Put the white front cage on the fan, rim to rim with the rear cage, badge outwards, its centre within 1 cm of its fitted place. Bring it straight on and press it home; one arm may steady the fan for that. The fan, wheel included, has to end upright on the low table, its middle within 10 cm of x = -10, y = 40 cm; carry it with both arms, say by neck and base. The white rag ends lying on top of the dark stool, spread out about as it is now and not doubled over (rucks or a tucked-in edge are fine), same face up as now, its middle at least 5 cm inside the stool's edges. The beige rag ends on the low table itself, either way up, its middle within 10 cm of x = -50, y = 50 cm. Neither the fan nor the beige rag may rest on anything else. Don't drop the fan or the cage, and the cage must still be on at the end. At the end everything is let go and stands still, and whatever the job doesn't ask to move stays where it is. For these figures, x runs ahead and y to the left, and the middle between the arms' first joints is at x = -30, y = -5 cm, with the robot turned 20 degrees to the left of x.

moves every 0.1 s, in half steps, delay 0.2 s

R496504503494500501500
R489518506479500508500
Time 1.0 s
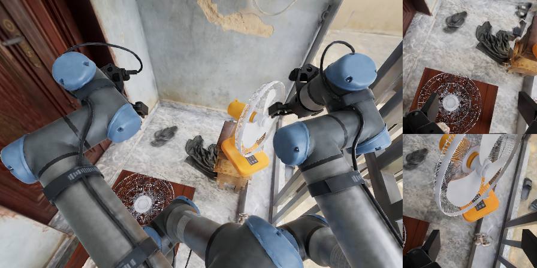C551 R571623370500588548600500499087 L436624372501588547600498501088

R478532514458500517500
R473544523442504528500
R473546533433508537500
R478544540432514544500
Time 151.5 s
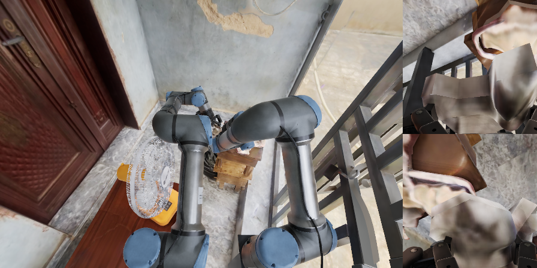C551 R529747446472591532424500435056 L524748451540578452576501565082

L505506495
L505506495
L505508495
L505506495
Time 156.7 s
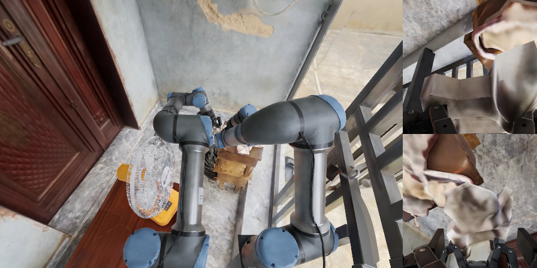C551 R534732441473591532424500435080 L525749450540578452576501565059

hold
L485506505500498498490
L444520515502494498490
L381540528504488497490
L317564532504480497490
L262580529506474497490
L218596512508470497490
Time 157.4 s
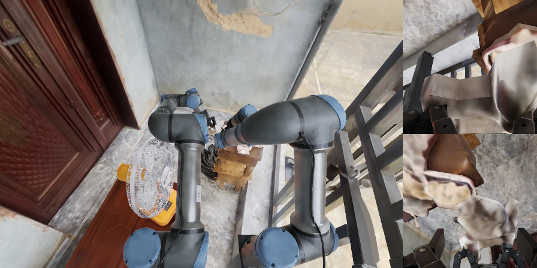C551 R534732441473591532424500435080 L513753454543578455573499568059

L310566501506480497490
L294570481506478497490
L258580459506474497490
L282570459506476497490
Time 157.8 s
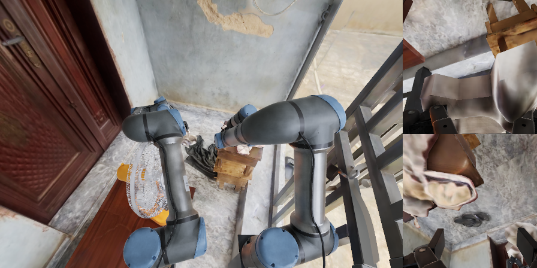C551 R534732441473591532424500435080 L472767457551579466561494579059

L289570438506476499490
L272578408508472499490
L296566418506476499490
L317564400506476499490
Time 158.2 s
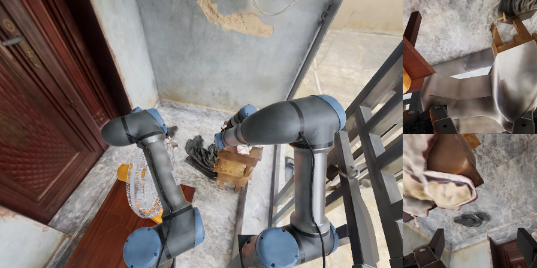C551 R534732441473591532424500435080 L432779448556580478549490587059

L313568377506474501490
L335560387506476499490
L361554383506478499490
L374552373506478501490
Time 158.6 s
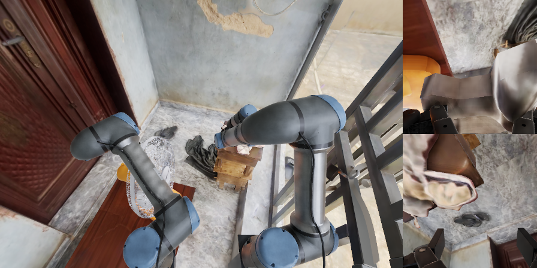C551 R534732441473591532424500435080 L395791429559580491533486593059

L345564333506472501490
L385550359504476501490
L423538391504482501490
L456524430502488502490
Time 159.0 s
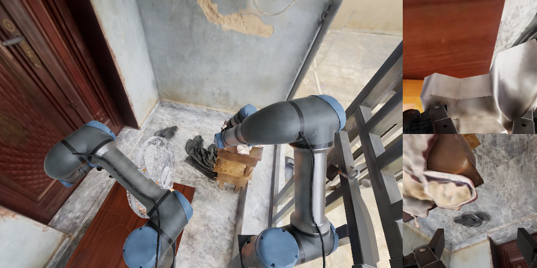C551 R534732441473591532424500435080 L370800406559581503519482597059

L482512466
L496504488
L503502495
L504502497
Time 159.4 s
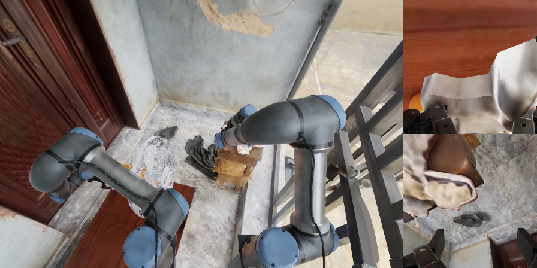C551 R534732441473591532424500435080 L362804394558581509513481597059

hold
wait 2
L490504479
L466514427496496499490
L435526353491490497490
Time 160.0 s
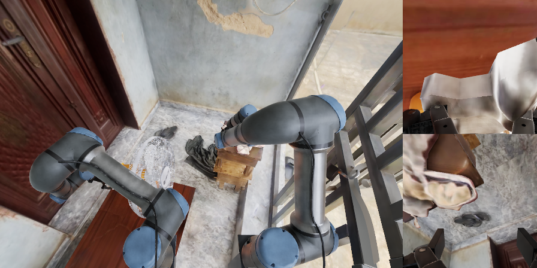C551 R534732441473591532424500435080 L362804394558581508513481597058

L419534278485484496490
L424536225483480495490
L447534191482478491490
L477520297491486493490
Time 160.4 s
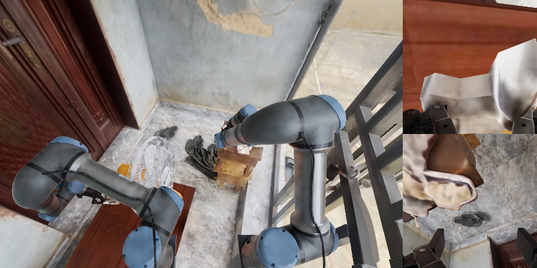C551 R534732441473591532424500435080 L351809365558581507506487599058

L501516297490486491490
L523512285492486489490
L545512223489480484490
L563506271493484483490
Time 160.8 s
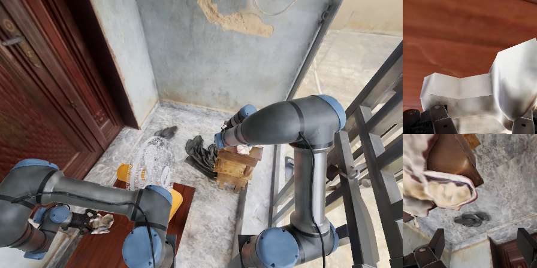C551 R534732441473591532424500435080 L347813323562578507495494600058

L563502331496486487490
L545500395499492492490
L523500454
L504500489
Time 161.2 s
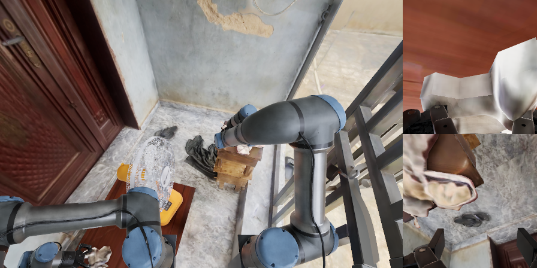C551 R534732441473591532424500435080 L357814284568573511485500599058

hold
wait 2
L498520500
L500558500
L500576502
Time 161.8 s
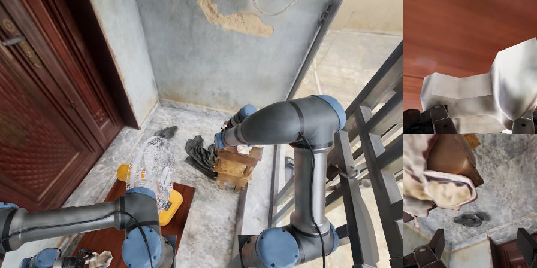C551 R534732441473591532424500435080 L359814280568572511484500599058

L502552502
L500516500
hold
hold
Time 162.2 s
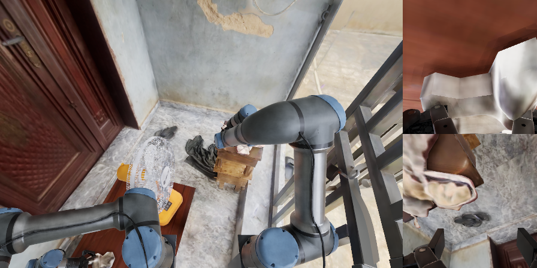C551 R534732441473591532424500435080 L359824280568572511484500599058

hold
L500500500500500500522
L500500500500500500522
L500500500500500500522
L500500500500500500517
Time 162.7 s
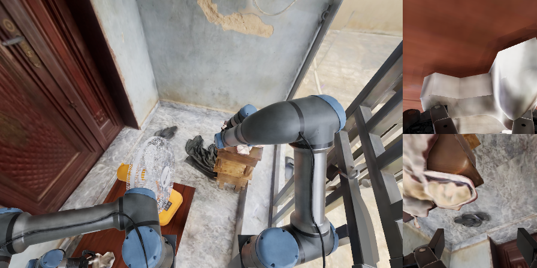C551 R534732441473591532424500435080 L359824280568572511484500599058

L500500500500500500505
hold
hold
hold
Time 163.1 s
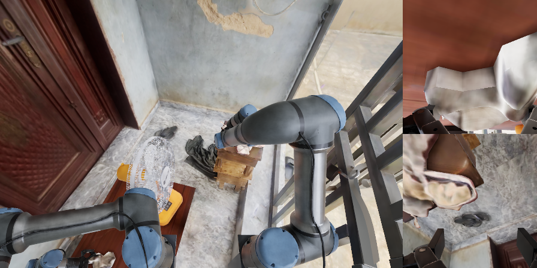C551 R534732441473591532424500435080 L359824280568572511484500599080

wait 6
L500484500
L498470500
L488434498
L477410496
L463392494
L457394495
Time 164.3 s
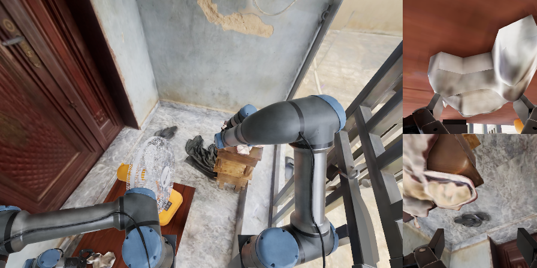C551 R534732441473591532424500435080 L358817280569572511484500599080

L461418496
L471440497
L486474498
L492488499
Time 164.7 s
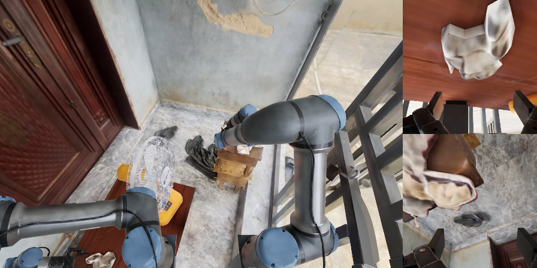C551 R534732441473591532424500435080 L352800279569572511484500599080

hold
hold
hold
hold
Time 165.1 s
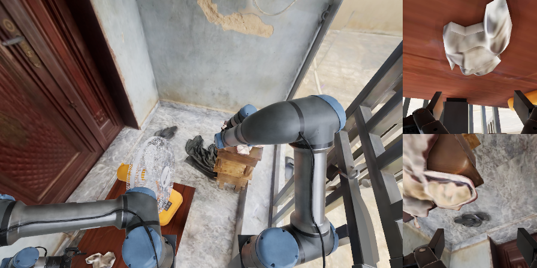C551 R534732441473591532424500435080 L351797279568572511484500599080

hold
hold
hold
hold
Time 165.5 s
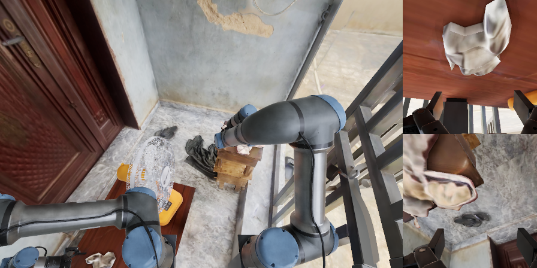C551 R534732441473591532424500435080 L350797279568572511484500599080

hold
hold
hold
hold
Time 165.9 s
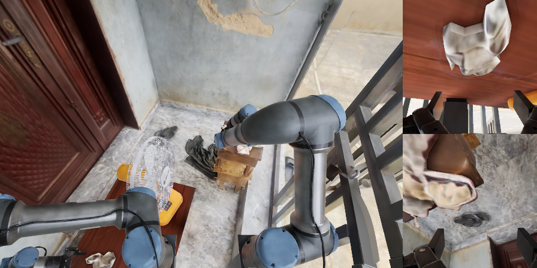C551 R534732441473591532424500435080 L350797279568572511484500599080

hold
hold
hold
hold
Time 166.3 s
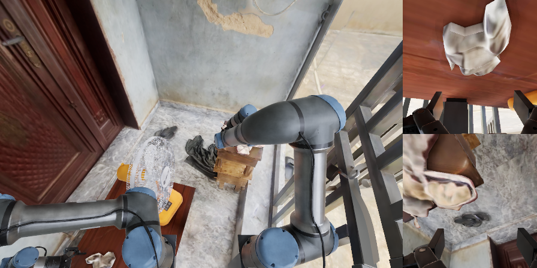C551 R534732441473591532424500435080 L350797279568572511484500599080

done
